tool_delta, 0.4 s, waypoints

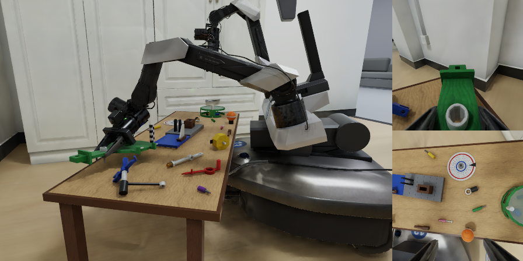R 83 16 1320, -4 99 -17, 13 17 98, 53. L -272 243 693, -46 45 -77, -84 6 54, 44. Camera 600, 0 25 97, 100 0 0

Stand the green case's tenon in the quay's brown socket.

R509486549525499493492 L524496451492497525456
